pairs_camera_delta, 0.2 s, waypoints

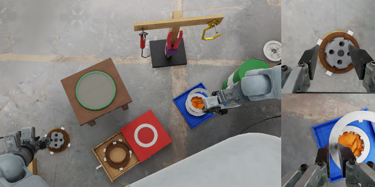R 260 68 1104, -35 32 88, -27 -94 23, 14. L -390 176 1098, 3 -18 98, 98 -16 -6, 47. Camera 1200, 0 -24 -97

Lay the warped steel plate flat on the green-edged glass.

R: position x=-24 y=-12 z=-20 rotation rx=-0.7 ry=-5.5 rz=-0.7 grip=-14 | L: position x=+6 y=-13 z=-10 rotation rx=+3.3 ry=+4.4 rz=+0.6 grip=+18
